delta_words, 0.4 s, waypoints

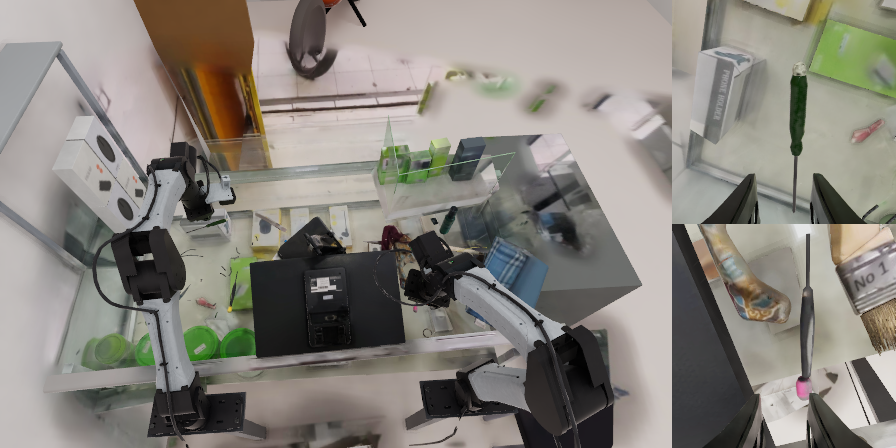R 199 871 343, -9 97 20, 96 15 -25, 24. L -373 865 586, -2 98 19, 39 18 -90, 27. Camera 937, 0 85 53, 100 0 0

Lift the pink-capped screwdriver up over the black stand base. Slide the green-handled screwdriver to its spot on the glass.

R right 2 down 11 away 2 tipnear 2 tipright 1 L right 4 down 17 near 1 tipnear 2 cw 1 close 1
